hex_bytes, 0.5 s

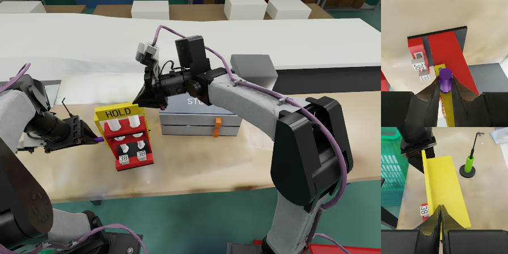R -140 380 395, -97 21 -9, -8 1 100, 0. L -285 495 350, 11 95 28, -24 -25 94, 14. Camera 628, 2 77 64, 100 -2 0

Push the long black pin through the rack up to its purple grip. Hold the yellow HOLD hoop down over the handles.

800800800800800800FFF83080A7E77EF8457F3965
